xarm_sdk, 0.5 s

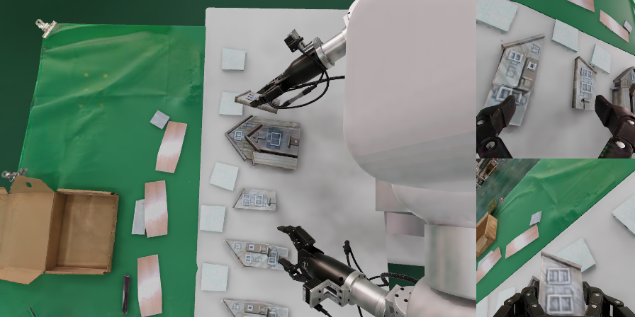R 250 -255 81, 69 32 -65, -24 -75 -62, 63. L 155 175 98, 60 -28 -75, 13 -89 43, 97. Camera 279 105 990, 2 -18 -98, -100 -9 0
right.set_servo_cartesian([250.1, -255.1, 81.1, -136.4, -25.7, -40.4])
right.set_gripper_position(448)
left.set_servo_cartesian([154.5, 175.5, 97.9, 150.1, -30.2, 24.3])
left.set_gripper_position(690)

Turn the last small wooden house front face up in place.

right.set_servo_cartesian([241.9, -332.9, 56.2, -167.2, -40.3, -12.0])
right.set_gripper_position(337)
left.set_servo_cartesian([121.2, 288.9, 109.1, 177.3, -41.9, 2.4])
left.set_gripper_position(691)
